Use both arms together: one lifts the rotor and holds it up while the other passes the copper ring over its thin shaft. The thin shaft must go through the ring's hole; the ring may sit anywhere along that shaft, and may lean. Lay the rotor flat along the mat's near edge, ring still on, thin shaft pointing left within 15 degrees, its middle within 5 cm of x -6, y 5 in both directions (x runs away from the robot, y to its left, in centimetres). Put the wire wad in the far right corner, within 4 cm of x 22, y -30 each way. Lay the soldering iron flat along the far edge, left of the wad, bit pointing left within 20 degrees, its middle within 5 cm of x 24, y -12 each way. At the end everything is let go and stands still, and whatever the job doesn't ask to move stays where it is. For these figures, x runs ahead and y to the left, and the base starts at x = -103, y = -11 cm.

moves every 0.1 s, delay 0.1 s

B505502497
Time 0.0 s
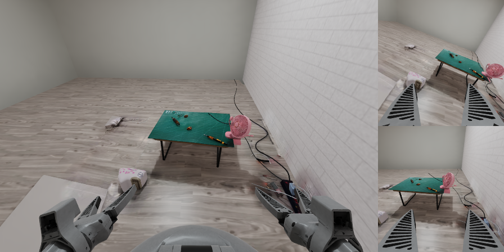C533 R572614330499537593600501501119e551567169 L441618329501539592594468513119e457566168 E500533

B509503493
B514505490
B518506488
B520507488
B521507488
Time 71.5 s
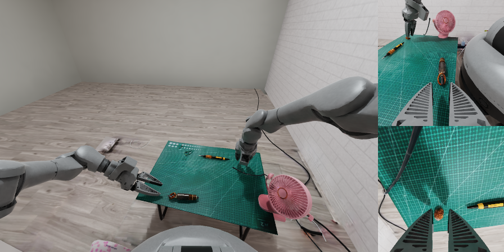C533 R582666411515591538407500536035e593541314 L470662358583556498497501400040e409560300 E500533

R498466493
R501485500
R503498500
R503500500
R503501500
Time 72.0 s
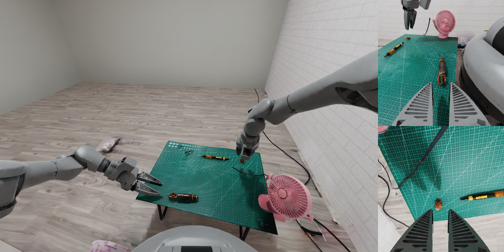C533 R580655409515591539407500536036e598529312 L470662358583556498497501400040e409560300 E500533

R503501500
R502500500
hold
hold
hold
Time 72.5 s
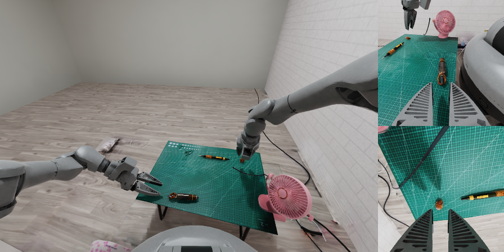C533 R581655409515591539407500536036e598528312 L470662358583556498497501400040e409560300 E500533

hold
hold
hold
hold
hold
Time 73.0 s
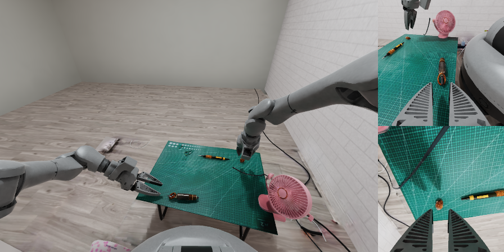C533 R581655409515591539407500536036e598528312 L470662358583556498497501400040e409560300 E500533

hold
hold
hold
hold
hold
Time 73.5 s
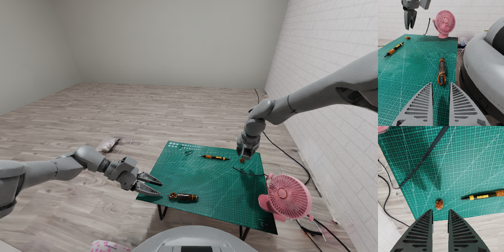C533 R581655409515591539407500536036e598528312 L470662358583556498497501400040e409560300 E500533

done
